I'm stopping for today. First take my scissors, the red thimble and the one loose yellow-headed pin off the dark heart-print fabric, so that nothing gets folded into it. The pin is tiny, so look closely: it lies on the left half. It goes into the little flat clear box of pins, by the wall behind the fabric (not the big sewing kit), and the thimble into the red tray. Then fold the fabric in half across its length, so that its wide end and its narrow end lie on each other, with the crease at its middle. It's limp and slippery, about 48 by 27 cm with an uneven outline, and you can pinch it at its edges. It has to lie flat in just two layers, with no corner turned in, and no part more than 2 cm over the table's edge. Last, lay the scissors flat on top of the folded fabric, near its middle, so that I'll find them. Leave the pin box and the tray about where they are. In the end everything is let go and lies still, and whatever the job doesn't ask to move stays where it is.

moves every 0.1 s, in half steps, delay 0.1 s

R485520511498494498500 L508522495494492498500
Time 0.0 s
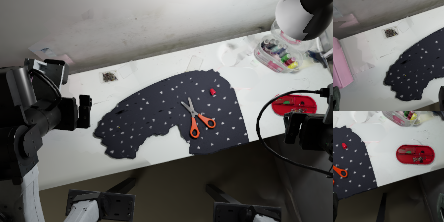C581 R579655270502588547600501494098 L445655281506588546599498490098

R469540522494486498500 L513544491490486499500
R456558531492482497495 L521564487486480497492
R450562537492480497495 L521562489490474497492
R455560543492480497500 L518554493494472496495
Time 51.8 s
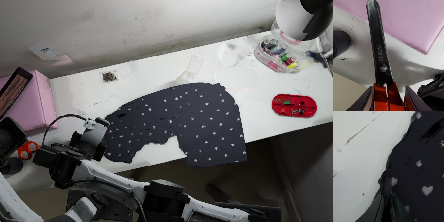C581 R445726271514577563590517459009 L403686259493600507573500568031

R494446504486496527492
R489420509479494540492
R485398519473490550492
R484392525469486552492
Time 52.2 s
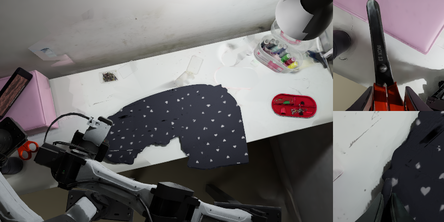C581 R447718271506582558588522458009 L403686259493600507573500568031

R490396523467478548492
R493402518465470544492
R507408514467464538492
R517408513468458534492
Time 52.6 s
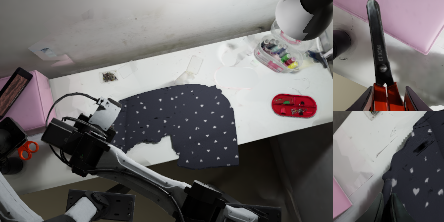C581 R451700276485588545584535458009 L403686259493600507573500568031

R531410510472456532492
R543414507476456528492
R554420504482456523492
R562424502485458521492
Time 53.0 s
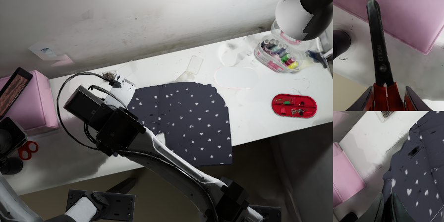C581 R460685281467589530583543465009 L403686259493600507573500568031

R562438500489464517492
R562448498491468515492
R548462495493474513492
R552472497493476511492
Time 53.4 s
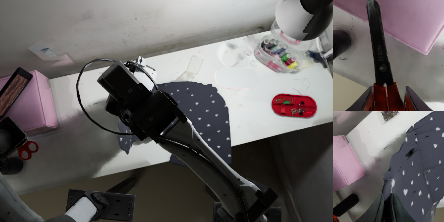C581 R473674283458588522584547473009 L403686259493600507573500568031

R558478500495478510492
R556482502495482510492
R562484504497484510492
R563486506497484512492
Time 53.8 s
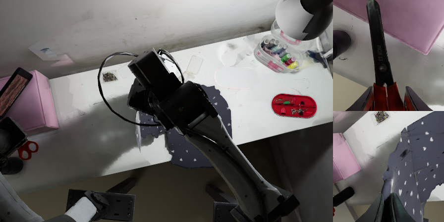C581 R484670285455588518584548476009 L403686259493600507573500568031

R556490504499484510492
R559498508499484512492
R559504508501484512492
R553506508499484512492
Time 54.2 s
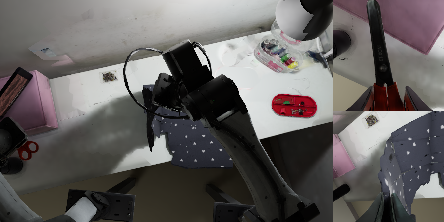C581 R497670286454587516584549477009 L403686259493600507573500568031

R555508512501484514492
R555512512503482516492
R551516511503482514493
R551518515505480516493
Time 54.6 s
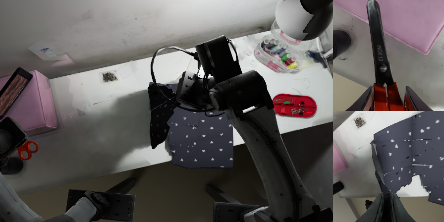C581 R510673287452587513584550478009 L403686259493600507573500568031

R551520517507478518493
R547522515505478516493
R551528517507478516493
R551532517509476515493
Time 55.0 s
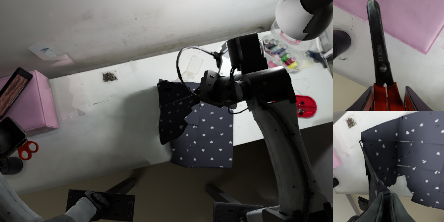C581 R521677289448585510583553482009 L403686259493600507573500568031

R547540515505478516493
R551546519507476516493
R552554521507474514493
R545562519505474514493
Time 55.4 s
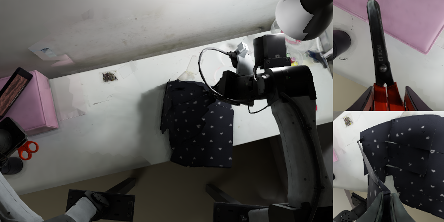C581 R531680290443582510581558490009 L403686259493600507573500568031

R545574519505474516493
R545578519507472518493
R539570519509472519493
R538568522514472523493
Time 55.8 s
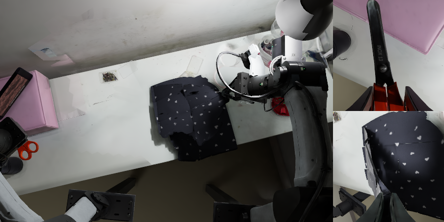C581 R542690292441580506580559499009 L403686259493600507573500568031

R535570520518470525493
R527566516518472525493
R521568517520476525493
R513562517522478525493
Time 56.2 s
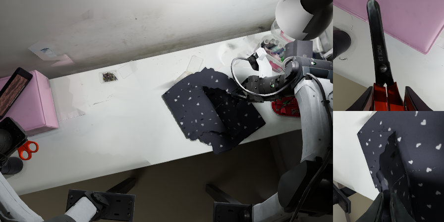C581 R550699293436577504576564511009 L403686259493600507573500568031

R509562513520480523493
R509566513515482519493
R507568514513484513493
R507570514513486509493
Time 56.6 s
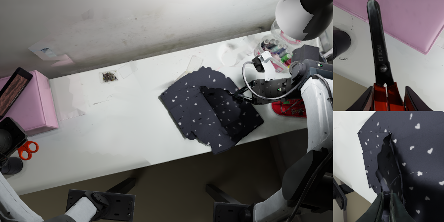C581 R552702293428569506569570520009 L403686259493600507573500568031

R507572514513486507493
R509576515512486503493
R511580517512488501493
R511582515512486499493
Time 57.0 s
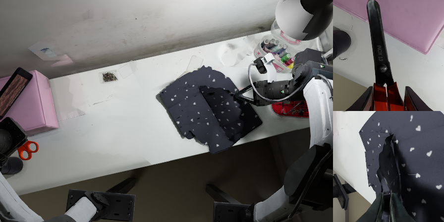C581 R553703293423564507563574523008 L403686259493600507573500568031

R513586515514486497493
R513584517514486495493
R513584517513488491493
R513582517511488489493
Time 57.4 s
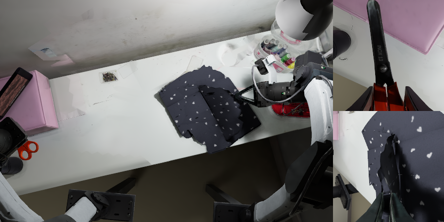C581 R553703293420560508560577524008 L403686259493600507573500568031

R513582517511488487493
R515580519511486485493
R515580519511488485493
R515580519511488485493
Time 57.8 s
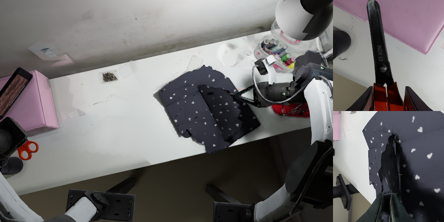C581 R553703293419559508559577525008 L403686259493600507573500568031

R515580519511488485493
R515580519511488485493
R511552513507492489493
R507526508504494494493
R502508504502496496493
R500492502500500500493
R505498508500500504493
R509504509497502508493
